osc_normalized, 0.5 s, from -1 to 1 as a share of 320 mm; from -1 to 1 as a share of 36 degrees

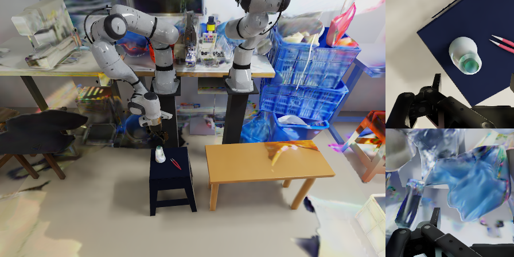R 343 -303 384, 47 0 -88, -1 100 0, 88. L -341 303 -223, 1 -1 -100, -50 -87 0, 88. Camera -1305 118 750, 74 -3 -67, -4 -100 0

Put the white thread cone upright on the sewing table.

[0.000, 0.000, 0.000, 0.000, 0.000, 0.000, -1.00, 0.006, -0.007, -0.031, 0.000, 0.000, 0.000, -1.00]
